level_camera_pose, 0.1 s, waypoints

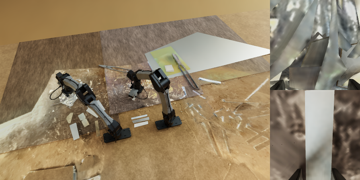R 21 1117 807, 0 100 0, -89 0 46, 27. L -545 1099 788, -17 98 13, 59 0 80, 57. Camera 1130, 0 80 60, 100 0 0
R505779452500600500411500546027 L364775447483598513559500580057

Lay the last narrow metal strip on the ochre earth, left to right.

R505780451501600499411501546018 L364776447486598512559499581057
